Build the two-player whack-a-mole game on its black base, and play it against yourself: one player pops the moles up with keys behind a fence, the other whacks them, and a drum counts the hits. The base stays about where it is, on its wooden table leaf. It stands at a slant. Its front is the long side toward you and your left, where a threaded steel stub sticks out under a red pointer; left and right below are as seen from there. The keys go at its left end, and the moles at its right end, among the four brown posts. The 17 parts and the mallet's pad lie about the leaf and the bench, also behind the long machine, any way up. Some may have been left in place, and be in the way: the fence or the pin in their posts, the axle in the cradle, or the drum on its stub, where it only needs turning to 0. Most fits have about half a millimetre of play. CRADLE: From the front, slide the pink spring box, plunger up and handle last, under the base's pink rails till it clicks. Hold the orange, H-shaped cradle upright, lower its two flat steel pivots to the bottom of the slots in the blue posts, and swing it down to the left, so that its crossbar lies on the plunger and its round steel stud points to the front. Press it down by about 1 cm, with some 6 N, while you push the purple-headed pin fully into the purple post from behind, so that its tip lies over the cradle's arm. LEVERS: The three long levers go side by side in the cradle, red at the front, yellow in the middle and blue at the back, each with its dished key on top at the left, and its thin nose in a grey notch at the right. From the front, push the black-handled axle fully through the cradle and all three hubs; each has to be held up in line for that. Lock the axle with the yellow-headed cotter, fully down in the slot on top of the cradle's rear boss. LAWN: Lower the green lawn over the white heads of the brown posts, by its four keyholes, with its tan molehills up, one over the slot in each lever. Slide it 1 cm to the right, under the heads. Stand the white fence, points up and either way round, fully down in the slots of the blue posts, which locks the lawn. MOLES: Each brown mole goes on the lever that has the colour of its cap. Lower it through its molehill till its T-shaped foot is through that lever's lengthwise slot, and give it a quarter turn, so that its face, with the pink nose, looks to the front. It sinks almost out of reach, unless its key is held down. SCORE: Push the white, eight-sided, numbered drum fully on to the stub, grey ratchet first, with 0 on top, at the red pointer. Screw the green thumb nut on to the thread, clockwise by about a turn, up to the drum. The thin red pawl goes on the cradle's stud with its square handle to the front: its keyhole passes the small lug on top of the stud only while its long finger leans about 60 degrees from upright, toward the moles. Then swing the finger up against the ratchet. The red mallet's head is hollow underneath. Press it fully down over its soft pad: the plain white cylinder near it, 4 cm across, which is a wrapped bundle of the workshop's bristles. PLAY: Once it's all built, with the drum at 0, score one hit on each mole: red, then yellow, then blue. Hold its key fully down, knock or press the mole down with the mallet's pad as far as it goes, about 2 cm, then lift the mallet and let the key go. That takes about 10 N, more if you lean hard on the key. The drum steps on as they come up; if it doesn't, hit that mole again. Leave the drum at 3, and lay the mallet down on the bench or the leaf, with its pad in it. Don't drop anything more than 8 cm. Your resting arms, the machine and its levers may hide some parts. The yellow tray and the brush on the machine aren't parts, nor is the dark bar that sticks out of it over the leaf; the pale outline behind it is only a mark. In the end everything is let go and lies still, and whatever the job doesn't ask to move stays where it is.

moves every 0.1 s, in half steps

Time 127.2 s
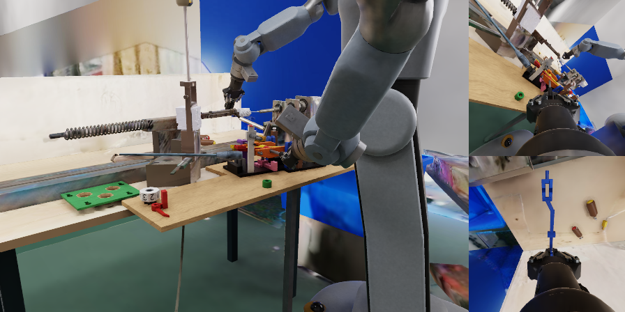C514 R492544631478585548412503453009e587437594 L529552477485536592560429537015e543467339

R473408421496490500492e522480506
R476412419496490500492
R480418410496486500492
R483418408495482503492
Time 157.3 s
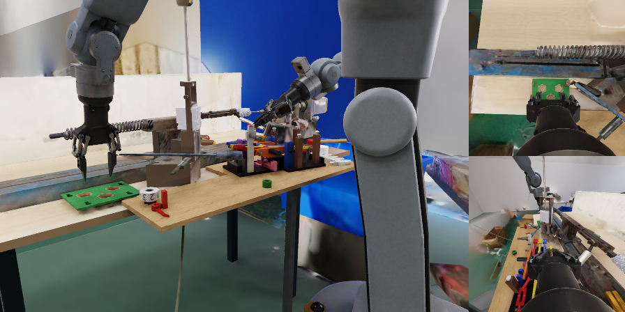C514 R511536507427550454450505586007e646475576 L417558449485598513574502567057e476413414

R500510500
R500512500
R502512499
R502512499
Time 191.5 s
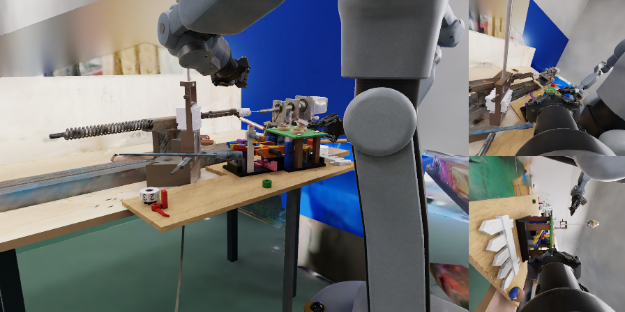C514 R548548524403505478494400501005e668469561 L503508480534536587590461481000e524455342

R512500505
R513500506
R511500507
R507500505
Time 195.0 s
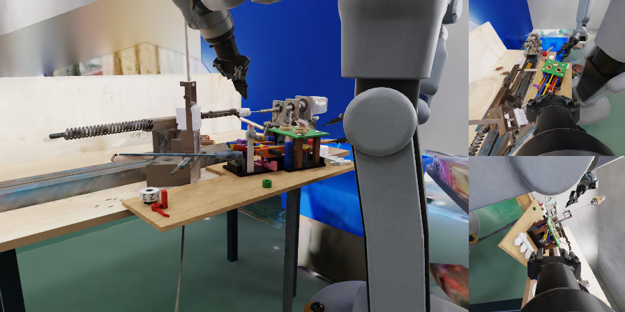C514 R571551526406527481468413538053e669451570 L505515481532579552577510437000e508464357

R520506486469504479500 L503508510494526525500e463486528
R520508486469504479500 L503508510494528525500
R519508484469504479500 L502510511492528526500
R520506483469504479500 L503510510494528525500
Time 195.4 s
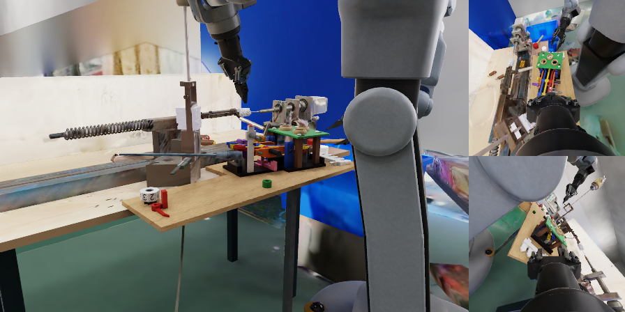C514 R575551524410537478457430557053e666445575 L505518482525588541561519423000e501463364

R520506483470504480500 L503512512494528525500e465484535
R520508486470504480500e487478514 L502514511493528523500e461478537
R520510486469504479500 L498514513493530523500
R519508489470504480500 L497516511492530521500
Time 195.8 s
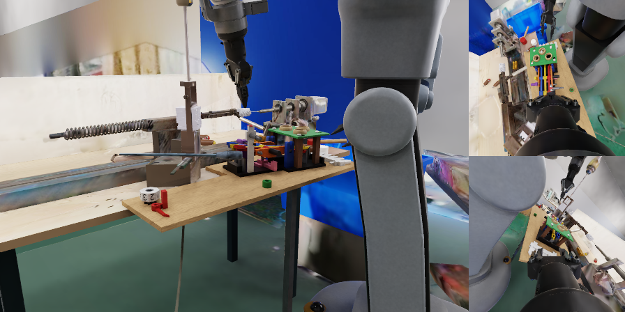C514 R579552522415545472451451572053e663440578 L505521484517593532540523411000e494461372

R518510487470504480500 L497520511490532519500
R522512487470504480500 L495524512488532519500e459472552
R524512486468504481500 L488528512487530517500e456464556
R525516488468504481500 L479530512486530515500
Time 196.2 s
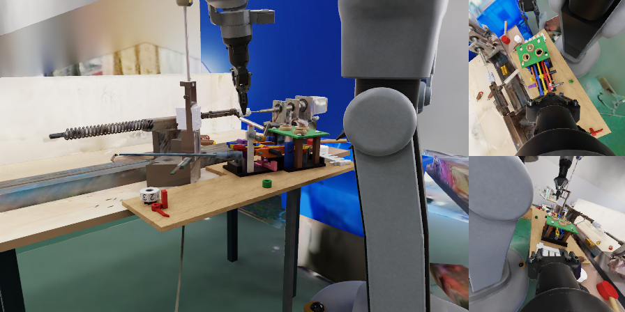C514 R583554520420549465449476583053e660438581 L504527486511597520515518403000e487458382

R523518491474504483500 L480530509485526511500
R519516493479502487500 L482526508490518506500e474472543
R515512494482500489500 L482520506491514505500e476462530
R511510498489500493500 L483512503494508506500
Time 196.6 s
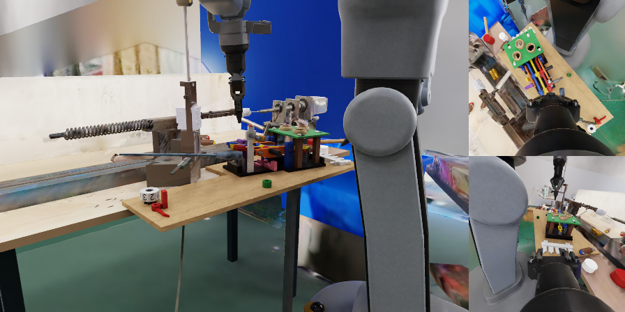C514 R586556519424550459449493586053e659438581 L502532487508599512502512401000e482453390

R510508497492500493500 L493504504
R511510496490500494500 Le490464506
R510508497490500494500 Le486454508
R508510498490502494500 L493498500
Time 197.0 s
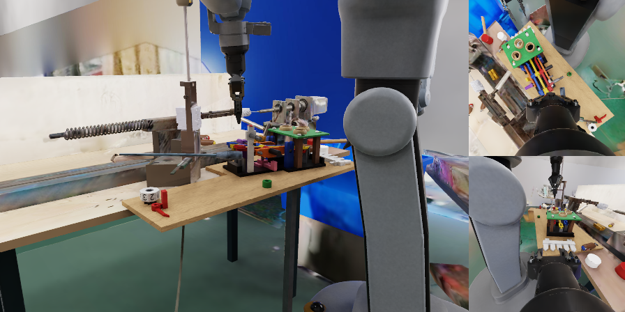C514 R588557519426551456449502586053e659438581 L501532487508599511500511401000e480448391

R510510494490502494500 L496500500
R507508496494500497500 Le492468507
R502502496 Le492468507
L493496500
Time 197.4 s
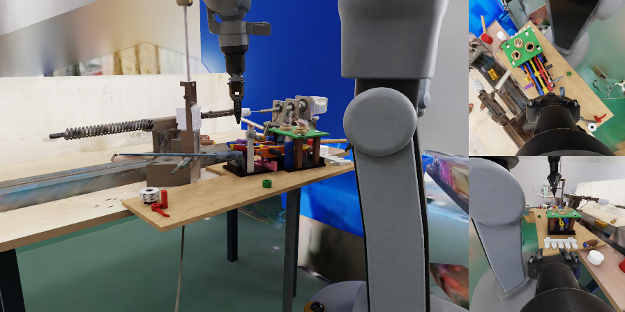C514 R589559519427551454450506586053e660439581 L501532487508599511501511401000e479444392

hold
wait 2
R486508492
R475514489499502503500
R473514490
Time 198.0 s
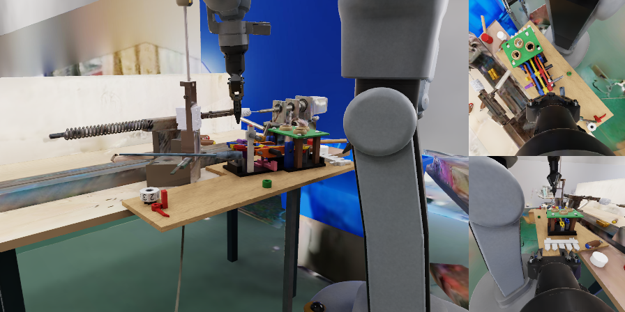C514 R586560517426550454450506587053e662442579 L501532487508599511501511401000e479444392

R481514495
R483510498
R486510499
R487508498
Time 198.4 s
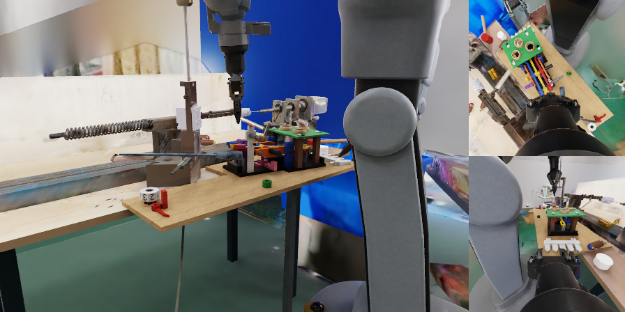C514 R583562515426549454450506587053e664445577 L501532487508599511501511401000e479444392

R490506499
R490506499e514510485
R487508498e516512484
R492506498
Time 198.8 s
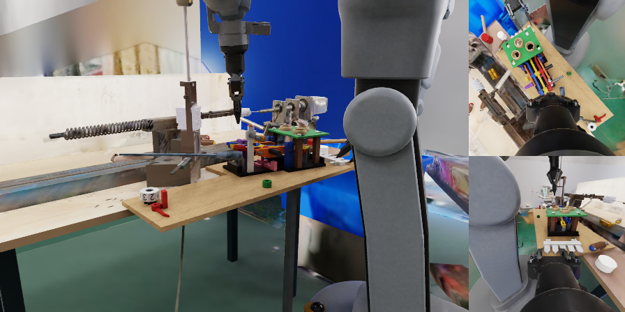C514 R581563514426549454450506587053e666447575 L501532487508599511501511401000e479444392

R496504500503500501460
R498502504503500501460
R498500504500502500460
R498500504500502500460
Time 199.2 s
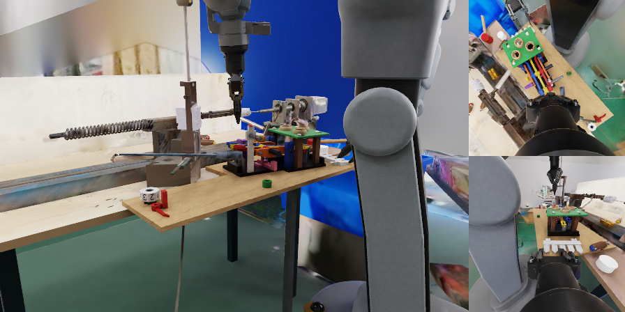C514 R581564514426549454450505587048e666448574 L501532487508599511501511401000e479444392

R498500504500500500460
hold
hold
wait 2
R499478503
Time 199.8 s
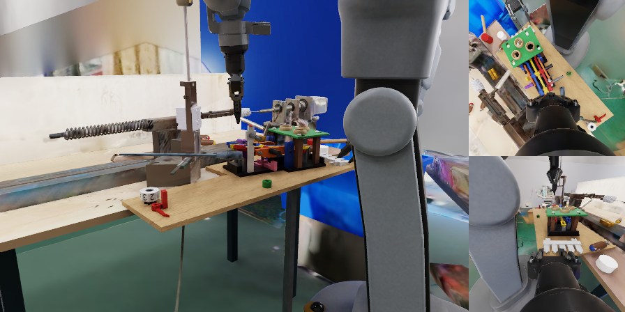C514 R581563515426550455450505587048e665446575 L501532487508599511501511401000e479444392

R499456503
R503430510507492505490
R507416517512484509490
R507410519518476511490
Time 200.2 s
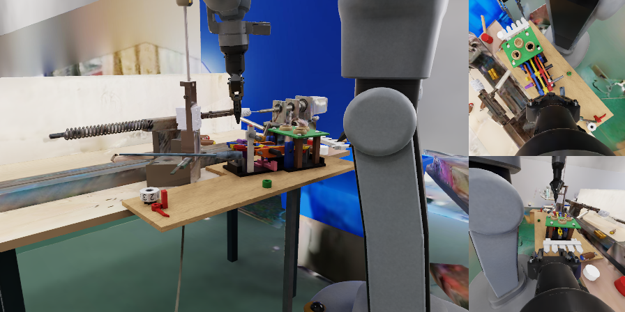C514 R582550519427550453444496583048e653432585 L501532487508599511501511401000e479444392

R505408516518472511490
R502418508518470511490
R504432502518468511490
R500442500519468512490e396436512
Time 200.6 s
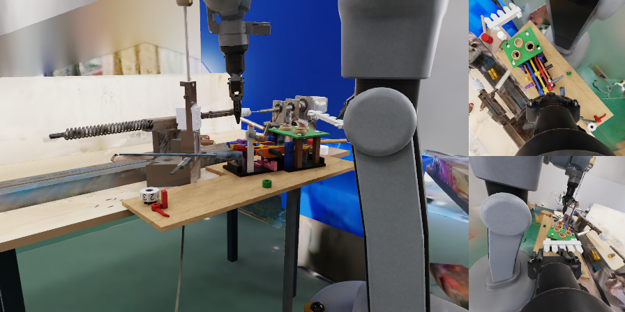C514 R583535522434551445429479567048e627415594 L501532487508599511501511401000e479444392

R494448501519470512490e410440504
R494454494518470511490
R492458493519470512490
R486462492519470512490
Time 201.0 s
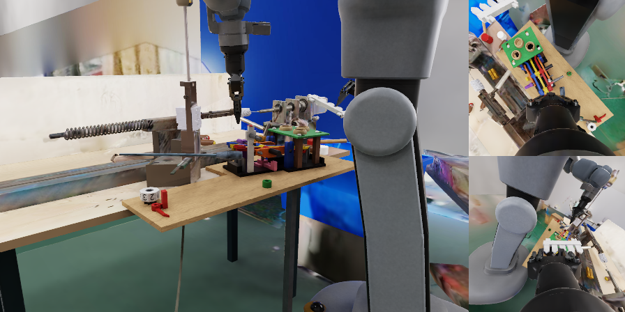C514 R583527522442554438418465546048e613404593 L501532487508599511501511401000e479444392

R485466490519470512490
R484468488519470512490
R485472486519470512490
R484476484519468512490
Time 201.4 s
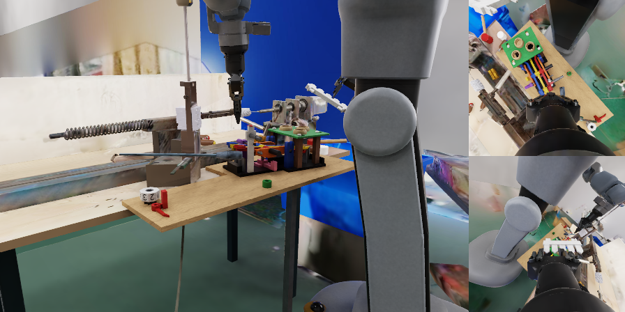C514 R581523521452558435414453521048e605393589 L501532487508599511501511401000e479444392

R481476483517468513490
R479478484518468515490
R479482484520468514490e466460474
R478484485520470514490e468460472
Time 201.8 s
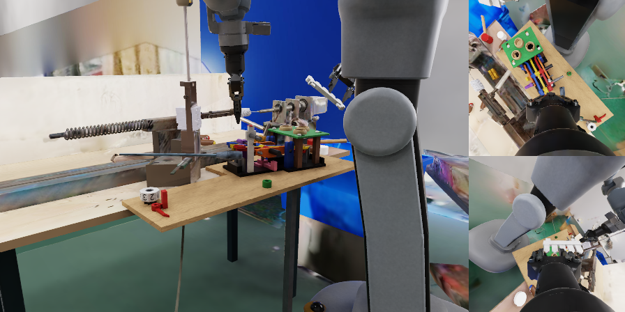C514 R577520520461564434418443494048e599385584 L501532487508599511501511401000e479444392

R478484483519470512490
R477486484519468512490
R475488485518468515490
R474490487518468515490
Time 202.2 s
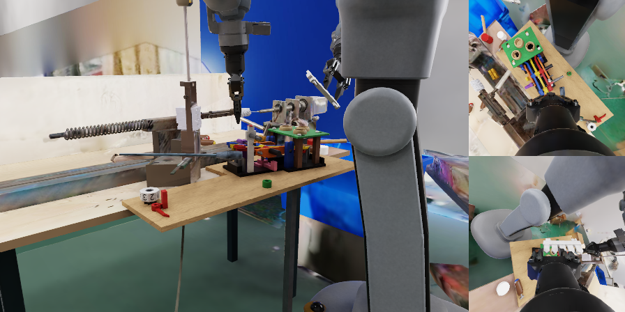C514 R572519519469570435428439468048e594378579 L501532487508599511501511401000e479444392

R475492489520470514490
R472492488520470514490
R474494487518470515490e494476478
R471496489519468517490e496480481
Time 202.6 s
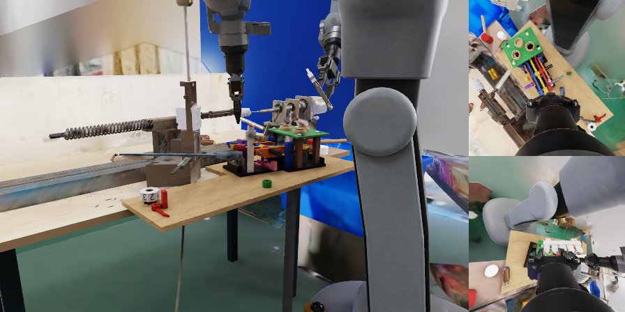C514 R566518519475576440444438445048e591373574 L501532487508599511501511401000e479444392

R470496492519470517490
R468496493519470517490
R470500492519470517490
R468500493519470517490
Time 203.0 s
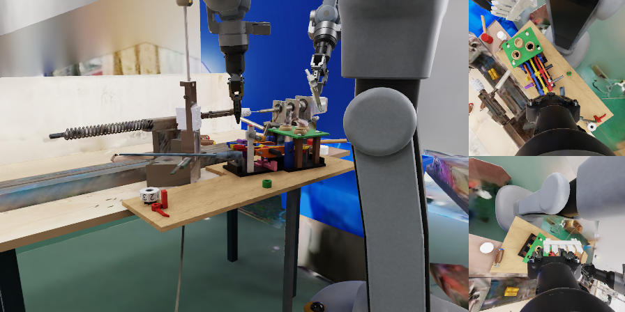C514 R559519520478581446465442427048e588370570 L501532487508599511501511401000e479444392

R468500493519472517490
R466502494520472518490
R466504494520472518490
R466506494520472518490e485496490
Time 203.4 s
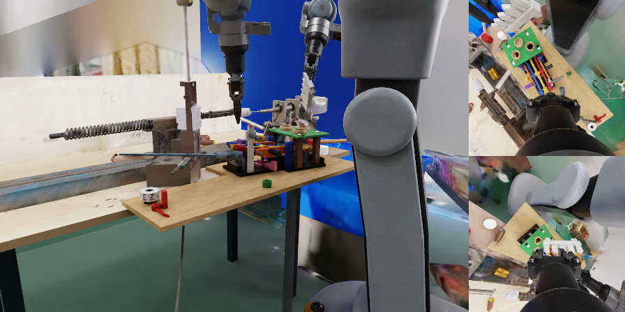C514 R551519521476586455488451414048e584367566 L501532487508599511501511401000e479444392

R466508494520472518490e484500493
R465508492518474519490
R466510494519474521490
R468514493519476521490
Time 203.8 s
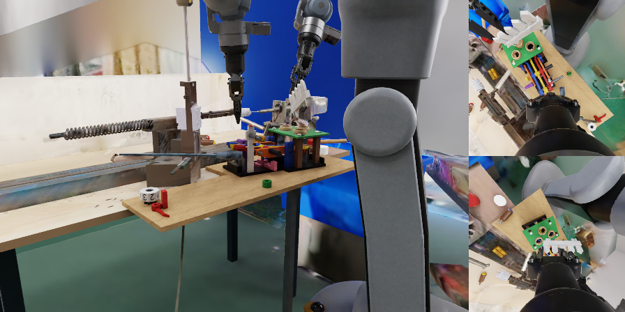C514 R541521522470588463511465407048e579367564 L501532487508599511501511401000e479444392

R468514493521476520490
R467518491521476520490
R467520491521478520490
R473522493519480517490
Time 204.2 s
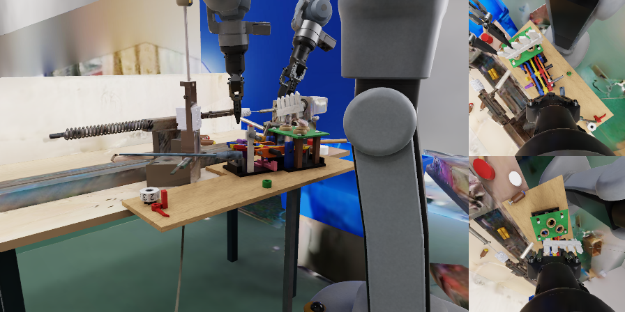C514 R532524523461588473530484406048e571369560 L501532487508599511501511401000e479444392

R479520492515484514490e471524505
R483518494513488511490e482526517
R492512493507494508490
R494510494505494504490
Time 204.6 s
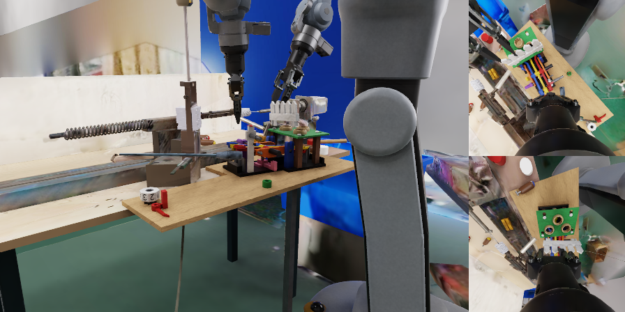C514 R528527523456587477538495407048e566373561 L501532487508599511501511401000e479444392

R495512496506494503490
R492512498507494505490e495518515
R494510497505494504490e500522523
R492510498505496504490
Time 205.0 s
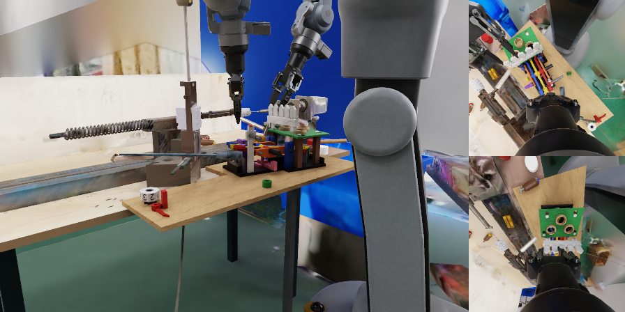C514 R527528523455587479541500409048e565376563 L501532487508599511501511401000e479444392

R490510499506496506490
R495508496e498516513
R501504497e506510515
hold
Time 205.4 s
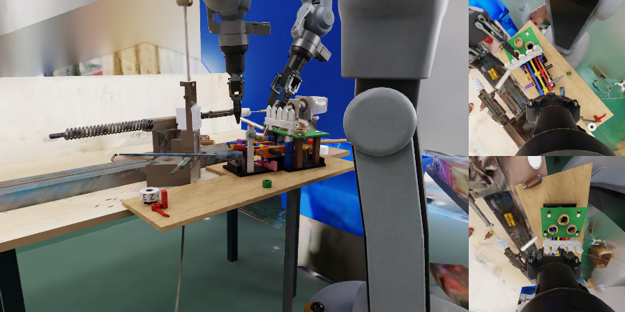C514 R525530523453586481542503409048e563379564 L501532487508599511501511401000e479444392

hold
hold
R501510497
R501520497500500504490
R502520499
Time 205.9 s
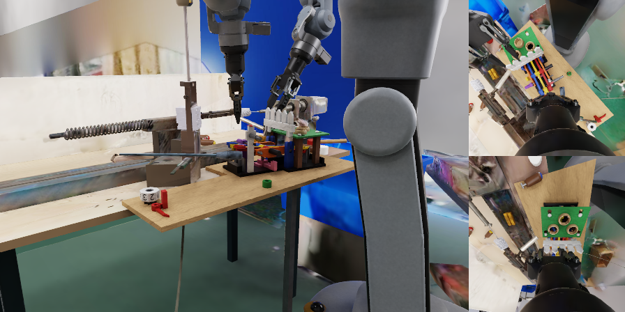C514 R525532522451585481542504409048e562381565 L501532487508599511501511401000e479444392

R507518500e498522517
R504514502e503518517
R500512500
R500510500
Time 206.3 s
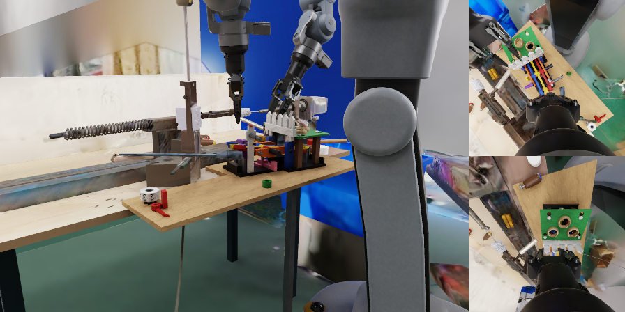C514 R525534523451585481542504410048e561385568 L501532487508599511501511401000e479444392

R500510500
R500510500
R502510499
R502510499e502514511
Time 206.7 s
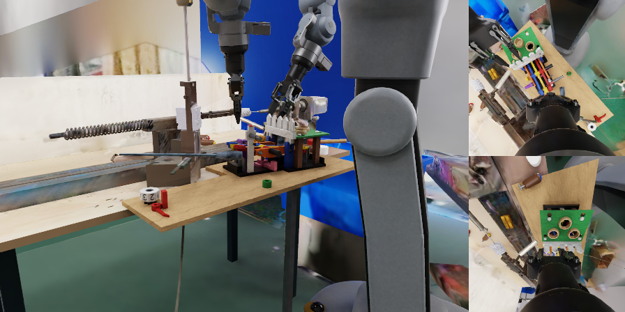C514 R525536523451585481542504409048e560387568 L501532487508599511501511401000e479444392

R502514499e500516512
R500514500
R500514500
R500510500
